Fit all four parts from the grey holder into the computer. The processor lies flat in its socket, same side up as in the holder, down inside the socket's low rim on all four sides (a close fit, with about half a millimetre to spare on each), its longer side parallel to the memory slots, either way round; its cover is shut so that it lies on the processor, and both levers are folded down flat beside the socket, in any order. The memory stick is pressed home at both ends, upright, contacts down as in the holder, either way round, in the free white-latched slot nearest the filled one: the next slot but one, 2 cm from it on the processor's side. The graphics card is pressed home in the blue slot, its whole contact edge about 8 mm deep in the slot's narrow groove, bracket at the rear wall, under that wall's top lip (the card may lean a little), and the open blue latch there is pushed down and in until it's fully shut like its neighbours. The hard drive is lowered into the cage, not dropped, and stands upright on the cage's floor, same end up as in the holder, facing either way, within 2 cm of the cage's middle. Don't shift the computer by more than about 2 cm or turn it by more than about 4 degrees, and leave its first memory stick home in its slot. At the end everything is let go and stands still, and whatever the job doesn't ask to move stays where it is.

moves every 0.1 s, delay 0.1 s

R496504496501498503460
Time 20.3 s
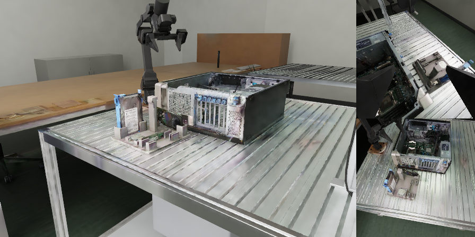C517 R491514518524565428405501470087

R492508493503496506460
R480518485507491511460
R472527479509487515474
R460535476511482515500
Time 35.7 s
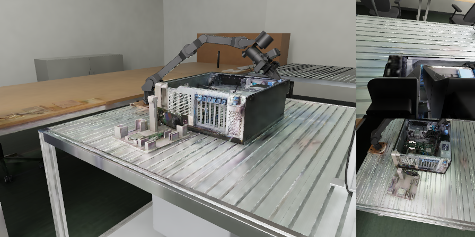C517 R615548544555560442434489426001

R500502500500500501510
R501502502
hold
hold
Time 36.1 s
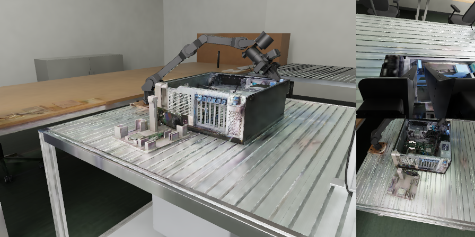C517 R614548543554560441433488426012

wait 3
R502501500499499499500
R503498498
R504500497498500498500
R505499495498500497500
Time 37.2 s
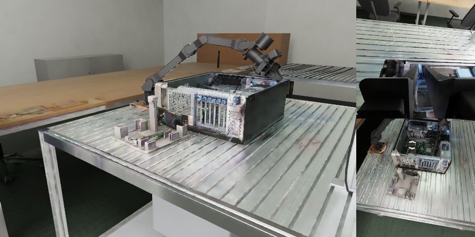C517 R616548542557556440434488426007

hold
R499502499
R498502498
R499502499
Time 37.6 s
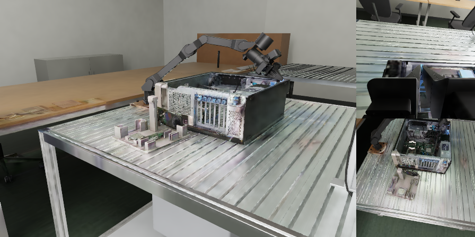C517 R617548542558556440434489426001

R499502499
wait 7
R500502500
R500501500
R499497500
R498493499
R497492501
R495491504
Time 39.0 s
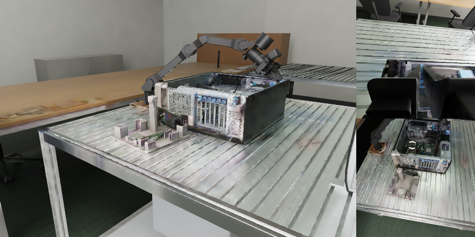C517 R616548542557557441434488426001

R492494506
R490494507
R493496504
R496499502
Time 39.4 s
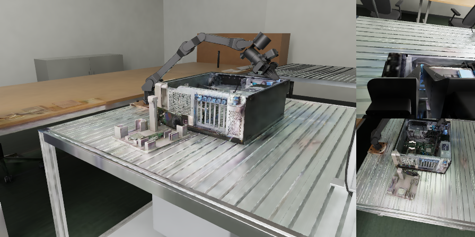C517 R613548545557558441435488425001

R498501500
R499505499
R500506499
R500506499
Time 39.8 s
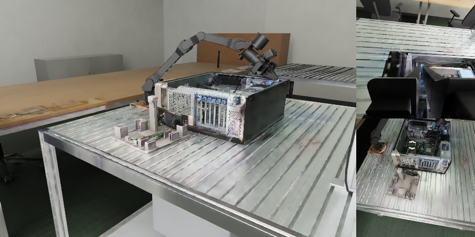C517 R613548545558556441434489426001

R499505499
R499503500
R499504499
R499504499
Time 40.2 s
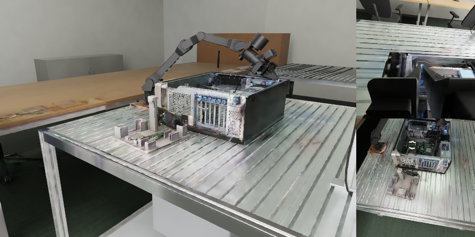C517 R613548545558555440434489426001

R499503500
R499504499
R499504499
R499503498
R500504500
R499503499
R499502499500500501514
R499501500500500501512
R500500500501499501510
R501499501
hold
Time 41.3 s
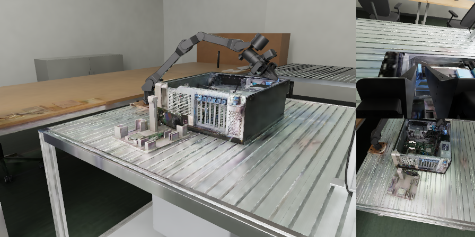C517 R612548544557556440434488426013

hold
hold
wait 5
R497495503
R494490506
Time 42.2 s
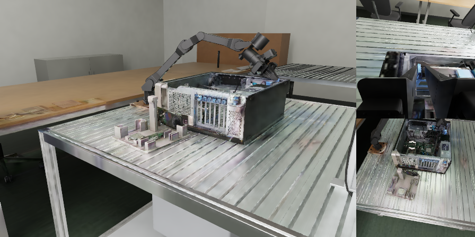C517 R612548545557557441434489426013

R486478509501499500540
R480467511502498500540
R467464496505497501535
R457468479507496503513
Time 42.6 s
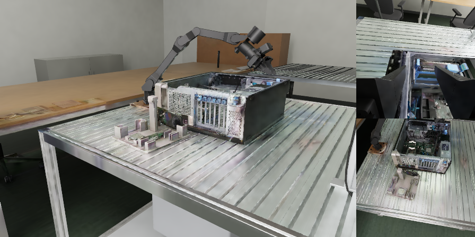C517 R606540549558559444437490423053

R448473467508497504500
R445475468508498503500
R446481466507501502500
R448485462506504501500
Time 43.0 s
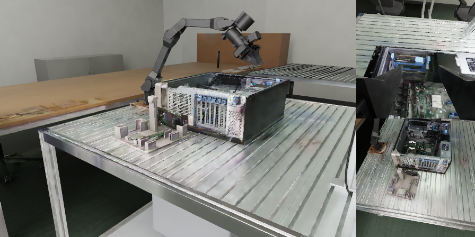C517 R586529537557568454440496420059

R449492456503508501500
R451496453502511500500
R452500452501513500500
R453500451500514500500
